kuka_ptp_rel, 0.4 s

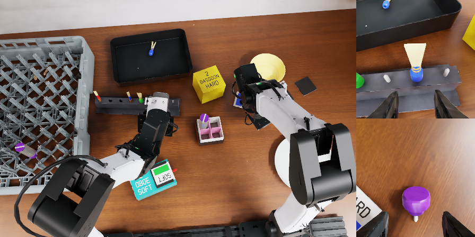R joints 8 104 65 -44 23 75, 345 -265 53, 16 -37 -92, -92 -40 0, 49. L joints -34 101 39 28 -21 -12, 383 49 72, 82 -16 -54, -20 -98 -1, 33. Camera 21 11 915, 36 -2 -93, -8 -100 -1

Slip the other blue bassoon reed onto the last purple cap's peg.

R: PTP_REL {A1 -0.72, A2 1.10, A3 -0.57, A4 1.57, A5 0.60, A6 0.34}
R: GRIP(48.3)
L: PTP_REL {A1 0.56, A2 2.04, A3 1.24, A4 0.89, A5 0.48, A6 0.35}
L: GRIP(31.9)
